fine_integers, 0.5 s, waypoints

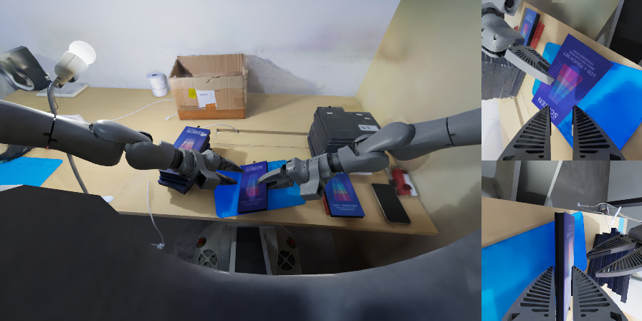R 180 -54 51, 18 75 -63, 5 64 77, 29. L 196 42 75, 31 -66 -69, -45 53 -72, 40. Base. Head 0 47. Camera -234 26 623, 68 0 -74, 1 -100 0
17980,-5445,5115,1845,27158,12717,2923,19626,4248,7453,-8482,26599,-11965,4021,0,0,0,3,8212

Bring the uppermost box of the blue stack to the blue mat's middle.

17841,-6952,3417,1907,27168,12755,3032,19671,4259,7465,-8588,26541,-11999,3984,-34,-23,3,1,8140
